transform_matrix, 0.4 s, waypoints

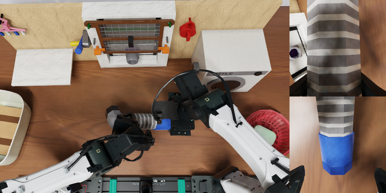R 217 -79 131, 8 36 -93, 100 2 10, 85. L 207 59 107, 69 -19 -70, -66 23 -72, 52. Camera 13 8 914, 33 0 -94, 0 -100 0
right matrix: -0.053 0.995 0.084 0.217 0.932 0.019 0.362 -0.079 0.358 0.098 -0.929 0.131; gripper: 0.085
left matrix: -0.298 -0.659 0.691 0.207 -0.954 0.228 -0.195 0.059 -0.029 -0.717 -0.696 0.107; gripper: 0.052

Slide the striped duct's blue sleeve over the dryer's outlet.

right matrix: -0.114 0.989 0.090 0.221 0.932 0.075 0.356 -0.073 0.345 0.124 -0.930 0.130; gripper: 0.086
left matrix: -0.276 -0.637 0.720 0.212 -0.961 0.193 -0.197 0.060 -0.013 -0.747 -0.665 0.116; gripper: 0.011
